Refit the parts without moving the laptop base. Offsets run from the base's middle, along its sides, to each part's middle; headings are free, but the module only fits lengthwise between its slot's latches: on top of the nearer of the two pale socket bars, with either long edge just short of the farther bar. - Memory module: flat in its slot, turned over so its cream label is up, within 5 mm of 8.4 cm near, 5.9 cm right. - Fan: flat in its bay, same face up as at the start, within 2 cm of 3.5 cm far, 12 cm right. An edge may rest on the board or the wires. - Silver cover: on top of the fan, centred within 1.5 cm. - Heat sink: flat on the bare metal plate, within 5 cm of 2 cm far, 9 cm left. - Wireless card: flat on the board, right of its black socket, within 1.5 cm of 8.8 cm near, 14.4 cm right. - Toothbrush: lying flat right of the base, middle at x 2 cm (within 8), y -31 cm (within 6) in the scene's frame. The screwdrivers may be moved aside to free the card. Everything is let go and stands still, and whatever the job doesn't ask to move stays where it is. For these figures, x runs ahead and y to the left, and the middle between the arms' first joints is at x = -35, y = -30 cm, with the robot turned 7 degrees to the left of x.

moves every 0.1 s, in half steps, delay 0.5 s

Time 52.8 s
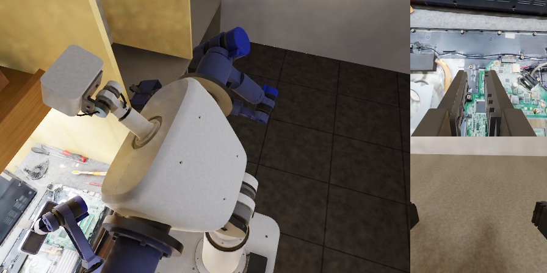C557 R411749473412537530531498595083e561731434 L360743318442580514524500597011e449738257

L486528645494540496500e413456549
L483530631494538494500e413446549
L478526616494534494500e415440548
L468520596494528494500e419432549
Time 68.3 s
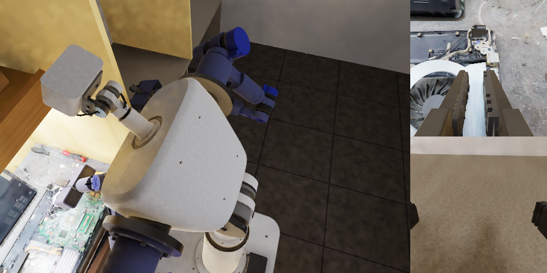C557 R411749473412537530531498595083e561731434 L367755358429567521528501596010e456735269

hold
L500500500502500499514
L500500500500500500513
L502500499500500500506
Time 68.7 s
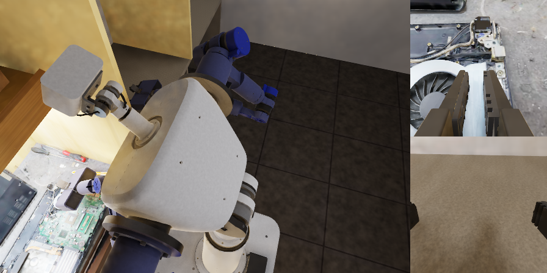C557 R411749473412537530531498595083e561731434 L367756357429567521528501596010e457735269

hold
hold
hold
L500482500
L500464500
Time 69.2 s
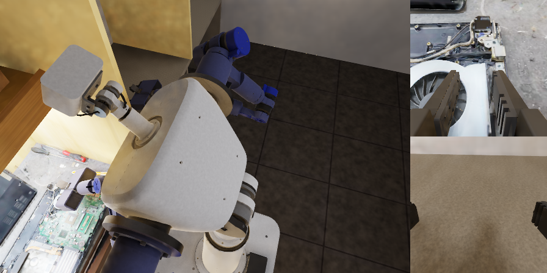C557 R411749473412537530531498595083e561731434 L367757357429567521528501596022e457735269

L499466492
L497474484
L498488488
L499498496e490502495
Le490502495
hold
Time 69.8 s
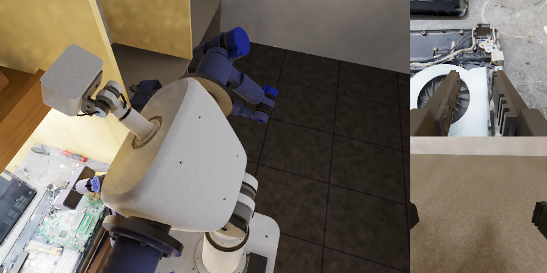C557 R411749473412537530531498595083e561731434 L368752357429567521528500596022e457735269

hold
L499496490e503502497
L492490463501500497500e514506485
L484482425e526510471
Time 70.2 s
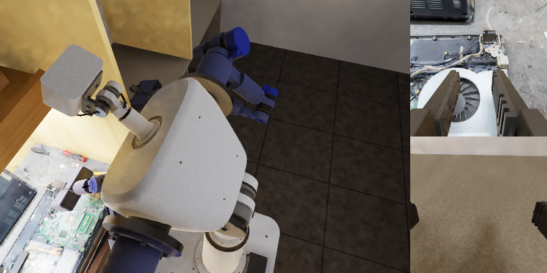C557 R411749473412537530531498595083e561731434 L367750355429567520528501596022e457735269

L480474391501498497500e537512459
L479470368e544510452
L480466357502496499500e545508452
L485470362501496502500e542506455
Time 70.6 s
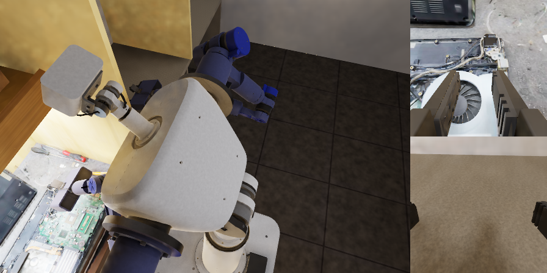C557 R411749473412537530531498595083e561731434 L366748352429567521529500596022e458735266

L491472385499496503500e534502462
L498484429e520502479
L500492473e510500491
L501500496
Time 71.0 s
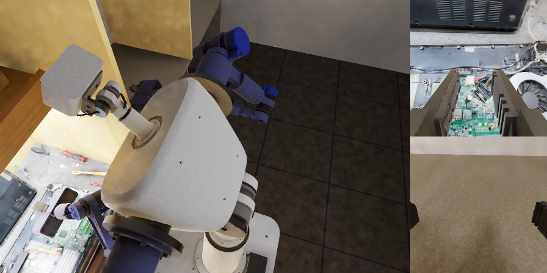C557 R411749473412537530531498595083e561731434 L361741325429568521527499596022e466737258

hold
hold
hold
R498480501
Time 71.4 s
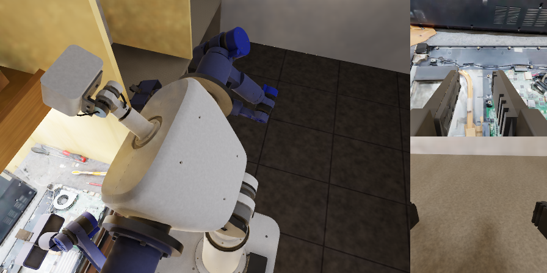C557 R411749473412537530531498595083e561731434 L360738308428567519526500597022e471738253

R500460500
R472448486500500500460
R443444472500500500460
R461464483501500502460
R491490497501500502469
R500500500500500500483
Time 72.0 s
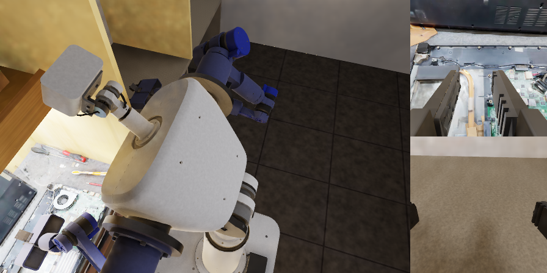C557 R411746473412537530531497595083e559731434 L360738308428567519526500597022e471738253

R500500500500500500493
hold
hold
hold
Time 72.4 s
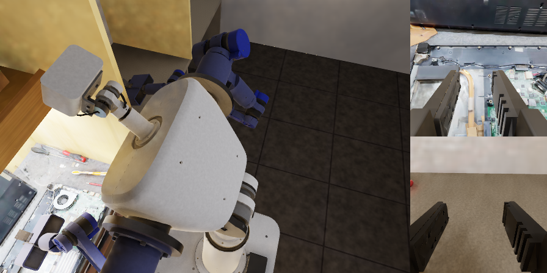C557 R404737469412537530531498595029e551736431 L360738308428567519526500597022e471738253

hold
R490506495497498499500e488504502
R463522482494492496500e462512512
R427538462491484490500e426520526
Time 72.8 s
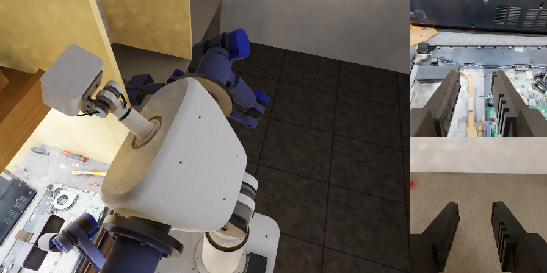C557 R404737469412537530531498595023e550736431 L360738308428567519526500597022e471738253

R397546441488474487500e395524538
R375544418487466485500e370520548
R368536404490460482500e352508556
R375528391495452478500e347494559
R386514392502450479500e345478560
R408508401508452480500e358466556
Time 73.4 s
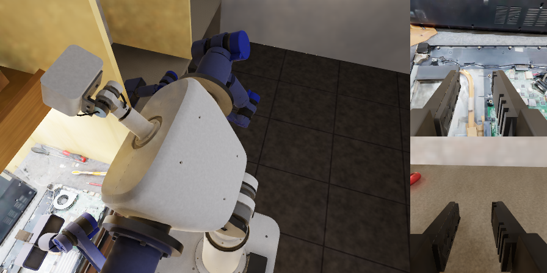C557 R390745461412544517519502598023e535738436 L360738308428567519526500597022e471738253

R428502418511456482500e374456551
R448498443512464484500e394454542
R466494467511474488500e422460531
R481492485506486494500e454474519
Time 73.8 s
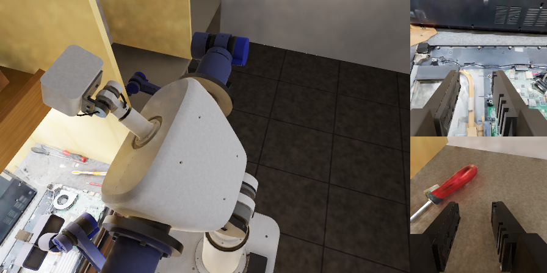C557 R366752441418557488490505599023e509739446 L360738308428567519526500597022e471738253

R492496494503494497500e482490508
hold
hold
hold
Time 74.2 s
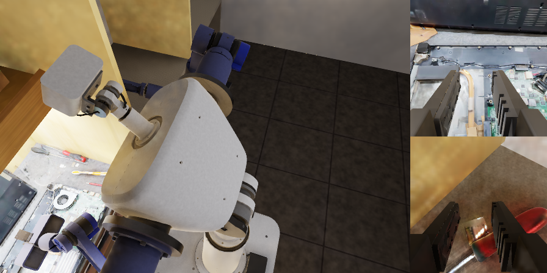C557 R352753425434569470459501591023e484731456 L360738308428567519526500597022e471738253

hold
R502506499500492500504
R502510499500486500500
R501510502499486498500
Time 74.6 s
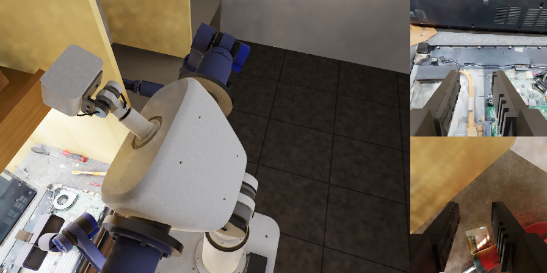C557 R351753424437571469456500590023e480728459 L360738308428567519526500597022e471738253

R501508502499488498500
R503508501499488498500
R502508499502486499500
R501508502502488499500
R501508502499488498500
R500506500499490498500
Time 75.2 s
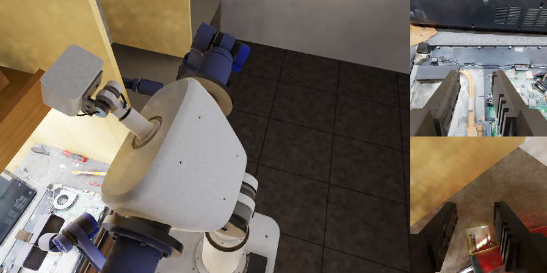C557 R351755424440571463448500585026e479727461 L360738308428567519526500597022e471738253

R502506499500490500500
R502508499500488500500
R503508501501488497500
R501508502501488497500
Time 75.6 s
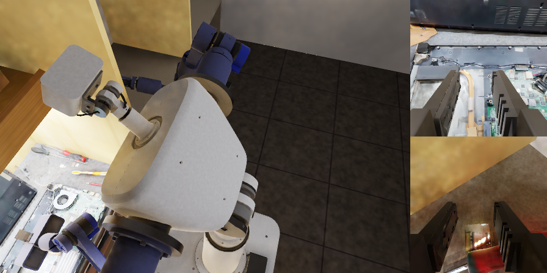C557 R352757424445572458440500580026e477725463 L360738308428567519526500597022e471738253

R500506500500490500500
hold
hold
hold
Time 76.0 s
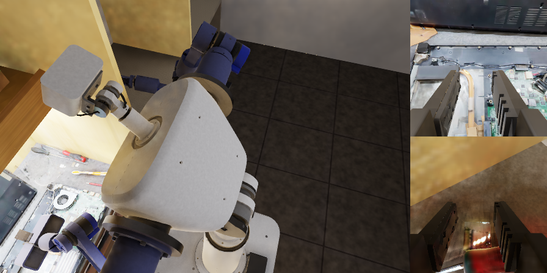C557 R352759424449572453433500574026e475723464 L360738308428567519526500597022e471738253

hold
R500508500e498500501
R500520500e499500498
R501522502502498499500e499500498
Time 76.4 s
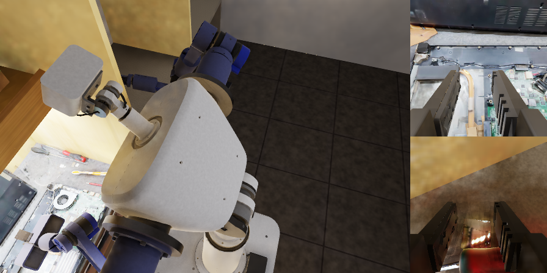C557 R352760424452573451429500570026e473722465 L360738308428567519526500597022e471738253

R498510501e497498499
R500502500
hold
hold
hold
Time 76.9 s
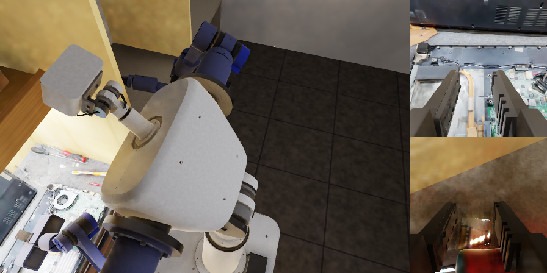C557 R352762424452573451428500570026e473722465 L360738308428567519526500597022e471738253

R500502500500500500494
R500502500500500500494
R500500500500500500489
R500500500499500498489
R500500500499500498492
R500500500500500500493
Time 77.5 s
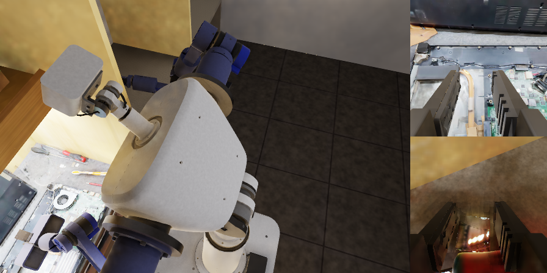C557 R352762424452573451428500570025e473722465 L360738308428567519526500597022e471738253

R500500500500500500494
R500502500500500500494
R496496495500500500504
R491490490
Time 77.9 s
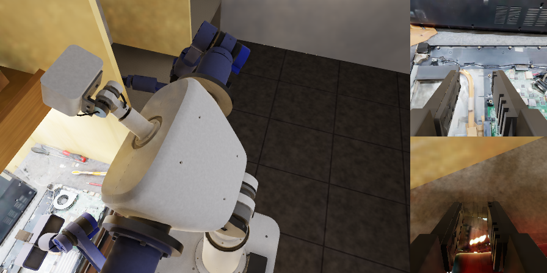C557 R352762424452573451428500569017e473722465 L360738308428567519526500597022e471738253

R491472492
R494454496
R535446505
R576444515
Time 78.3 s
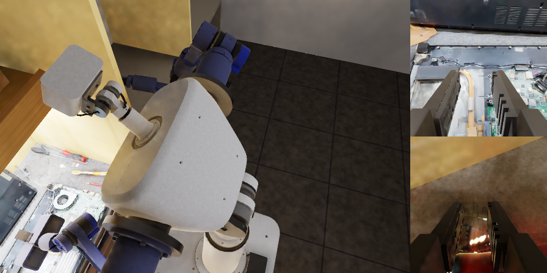C557 R352762424452573451428500569016e472721465 L360738308428567519526500597022e471738253

R588448520
R588448520
R588444518
R588446520
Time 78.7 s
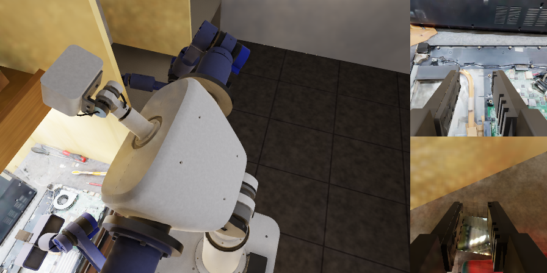C557 R354754422453573451428500569016e474721467 L360738308428567519526500597022e471738253

R550470513
R510496505
hold
hold
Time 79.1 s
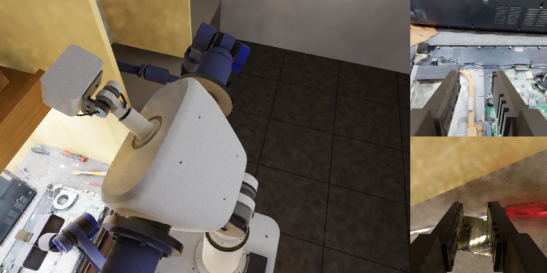C557 R371744426453573451428500569016e485722475 L360738308428567519526500597022e471738253

hold
R513506488501498497500e502502499
R549530457509492489500e507504496
R598554427521484481500e511506494
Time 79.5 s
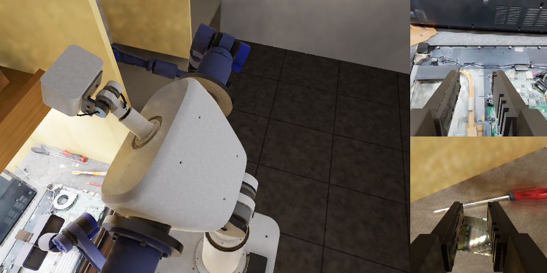C557 R380738428453573451428500569016e492721481 L360738308428567519526500597022e471738253

R643566410530478476500e517506493
R677566410536476474500e518508492
R698554424541478476500e520508491
R703532446541482483500e521506493
R693508468537486490500e523506495
R677488488531490498500e524504496
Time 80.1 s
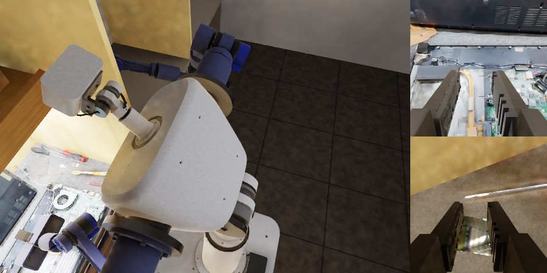C557 R395747417465583456423501563016e494722480 L360738308428567519526500597022e471738253

R650474502522494503500e520504498
R621468510516496503500e516502499
R584470513510500505500e510502497
R549480508e506500500
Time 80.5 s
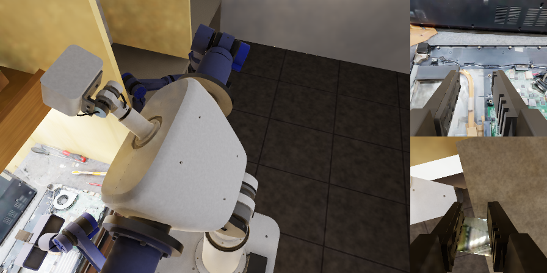C557 R443756402485597483414496551016e499724479 L360738308428567519526500597022e471738253

R518492503e502500499
hold
hold
hold
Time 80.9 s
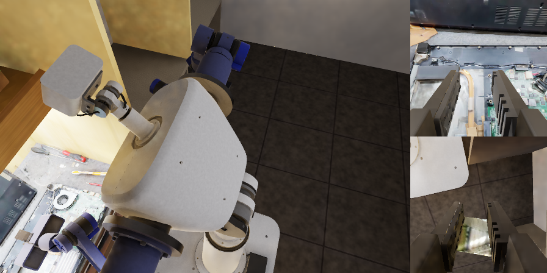C557 R470750404482598496413486548016e503724478 L360738308428567519526500597022e471738253

hold
R496504489498506501500e500508485
R486516456493522498500e505530450
R478526417486542496500e514554401
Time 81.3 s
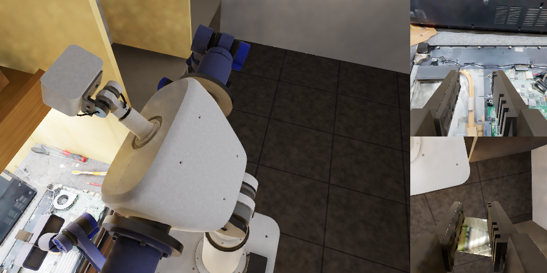C557 R472749404482598496413486547016e503725477 L360738308428567519526500597022e471738253

R475530384482556495500e526562364
R478528360481566493500e535558333
R485518354480570492500e543542318
R490504356482566491500e543522320
R493494378489558491500e539504339
R495488405491546492500e530492371
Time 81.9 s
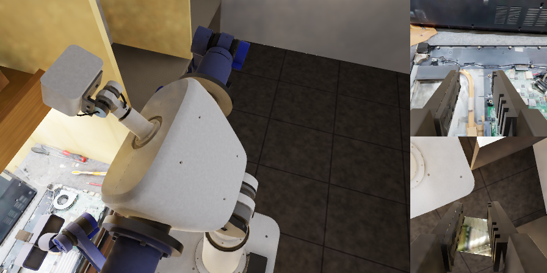C557 R468753392482598493427491568016e505731463 L360738308428567519526500597022e471738253

R496488442494526496500e517490423
R500496479499508496500e505496471
R501500496
hold
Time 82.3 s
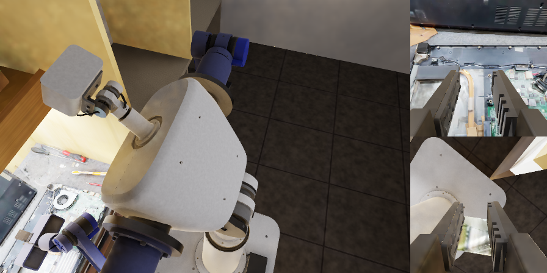C557 R465757362484598490470504595016e513739428 L360738308428567519526500597022e471738253

hold
hold
R480502496500506506500e496500495
R425506488503518516500e485496480
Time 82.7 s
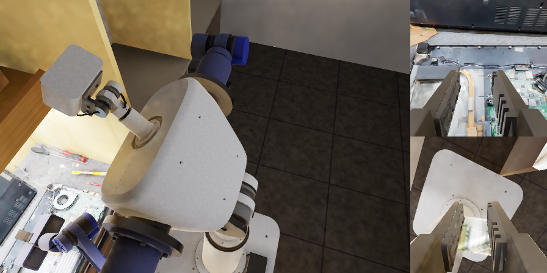C557 R464755352485598490487508599016e517738412 L360738308428567519526500597022e471738253

R360506482505530530500e470490457
R314498484507536542500e460486446
R296484492511534549500e453480437
R302468498513530548500e451476438
R328458500512524544500e455474443
R370460500512514536500e467478456
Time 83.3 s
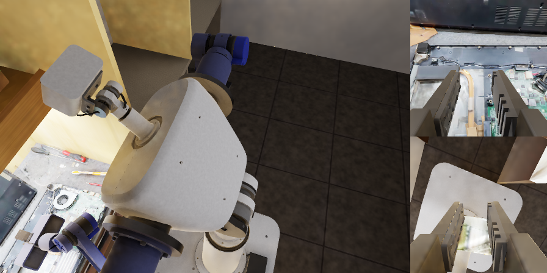C557 R453756350476597493496506600016e514737408 L360738308428567519526500597022e471738253

R424472499507506521500e481486473
R472488498502502508500e492494488
R496496499
hold
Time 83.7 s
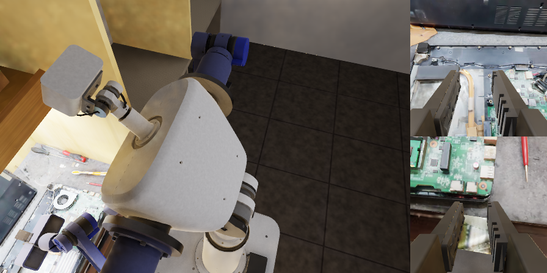C557 R406751349441580513522500598016e505733396 L360738308428567519526500597022e471738253

hold
hold
R496524501e520500491
R496570501e556498478
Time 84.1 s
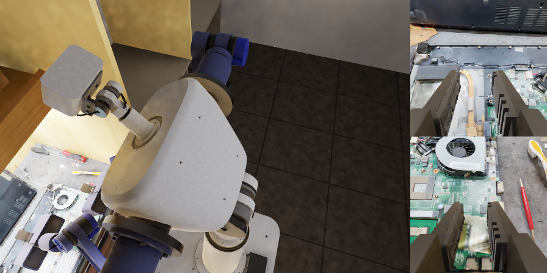C557 R397747349434573517524499597016e502731391 L360738308428567519526500597022e471738253

R503580503e562496476
R507542502e532498488
R504510501
hold
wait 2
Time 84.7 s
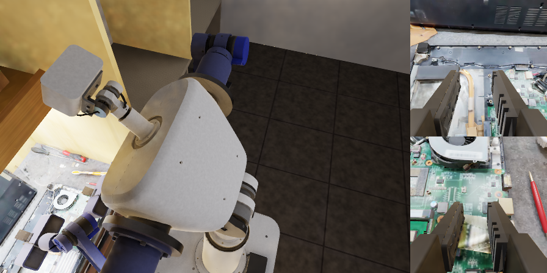C557 R396758349434573517524500597016e508730389 L360738308428567519526500597022e471738253

R501502502
R503504501
R503502501500500500514
R503502501500500500506
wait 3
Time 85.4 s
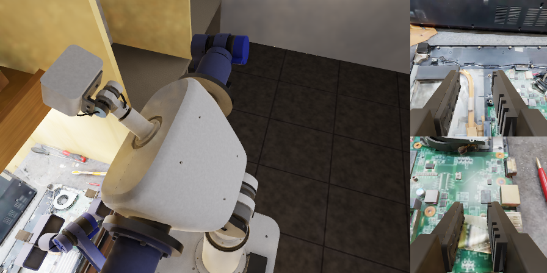C557 R396759349433573517524500597016e511730388 L360738308428567519526500597022e471738253

hold
hold
R500480500
R500460500
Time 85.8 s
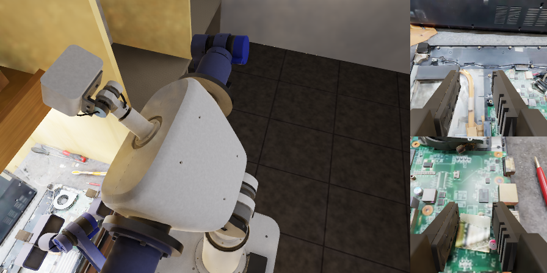C557 R396759349433573517524499597023e511730388 L360738308428567519526500597022e471738253

R515434487
R532414475
R520446483e492492488
R503488495e489500504
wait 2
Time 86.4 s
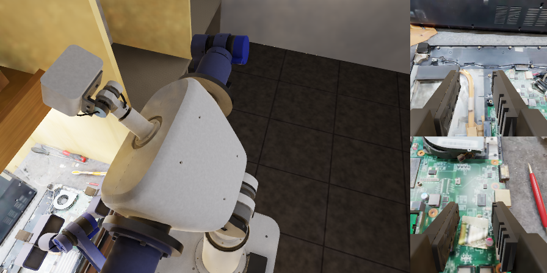C557 R398751348434573517525499597023e511729386 L360738308428567519526500597022e471738253

hold
hold
hold
hold
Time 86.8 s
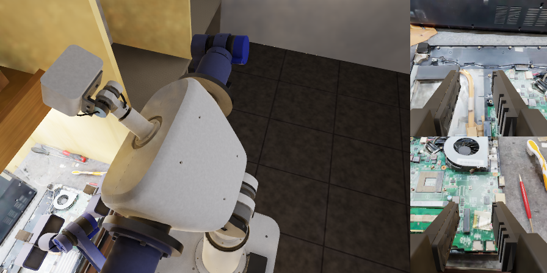C557 R400744346434573517524499597023e510728383 L360738308428567519526500597022e471738253

hold
hold
hold
hold
